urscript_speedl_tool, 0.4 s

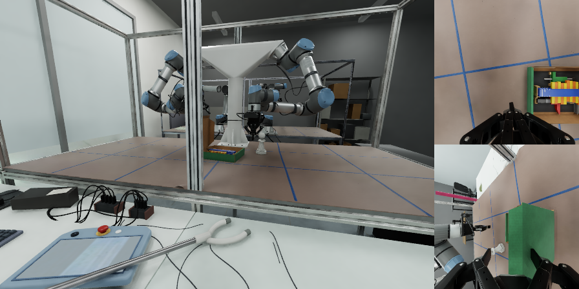R -78 78 1316, 65 70 -29, -64 71 28, 88. L 232 197 1175, 0 100 0, -91 0 40, 0. Camera 341, 0 20 98, 100 0 0

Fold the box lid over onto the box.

speedl(in_tool([0.000, -0.033, 0.039, 0.00, 0.00, 0.00]), a=5) # right
rq_move(0) # right
speedl(in_tool([0.000, 0.000, 0.000, 0.00, 0.00, 0.00]), a=5) # left
rq_move(255) # left
